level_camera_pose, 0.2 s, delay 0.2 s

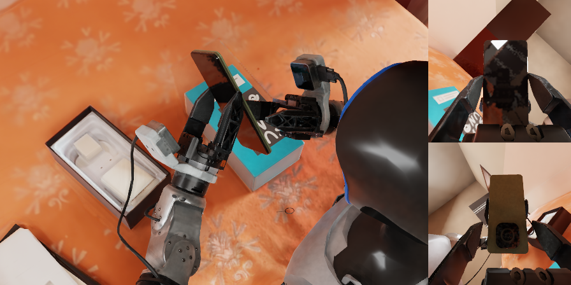R 55 620 357, -87 -46 -19, -49 68 55, 82. L 12 587 364, 36 -42 83, 47 -69 -55, 73. Camera 786, 0 89 45, 100 0 0
R514655339413454481451568555082 L503647341536458583547431445073

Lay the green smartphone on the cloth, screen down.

R511654339413455480452568556082 L503647341536458583547431445032
